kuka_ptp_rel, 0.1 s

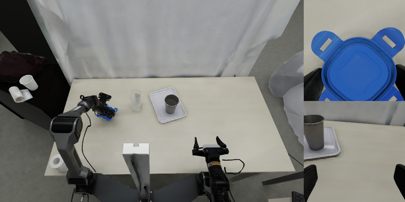R joints -1 0 1 -1 20 -5, 177 -299 178, 95 0 -30, 2 -100 8, 99. L joints -1 109 -66 -13 36 33, 395 262 57, 24 -10 -97, -42 -91 -1, 87. Camera -119 -32 990, 54 1 -84, 1 -100 0

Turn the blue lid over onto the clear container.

R: PTP_REL {A1 -0.02, A2 1.66, A3 -0.90, A4 0.02, A5 -0.18, A6 -0.02}
L: PTP_REL {A1 -0.60, A2 -0.48, A3 0.72, A4 0.15, A5 -1.25, A6 -0.78}
L: GRIP(76.7)
